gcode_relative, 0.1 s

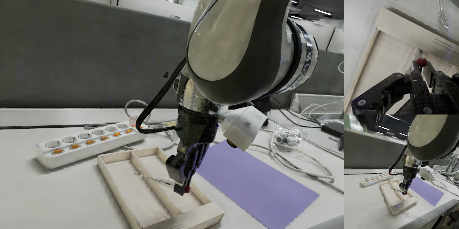R 370 104 86, 1 -1 -100, -52 85 -1, 14. Camera 70 338 371, 80 -48 -35, -45 -88 18

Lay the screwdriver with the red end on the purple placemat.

G91 G1 X0.1 Y0.0 Z-0.7 A0.0 B0.0 C0.0 S0.0
